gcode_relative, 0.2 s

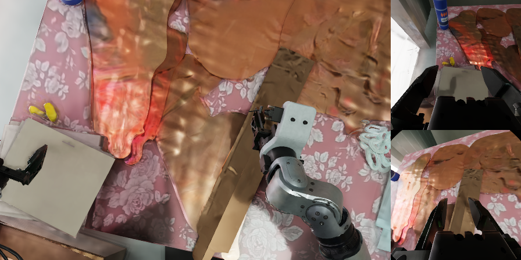R 337 -129 102, 80 2 -60, -19 -95 -27, 40. L 286 286 157, 74 -28 -61, -34 -94 1, 82. Camera 162 4 840, 20 0 -98, -1 -100 0

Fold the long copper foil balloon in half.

M2
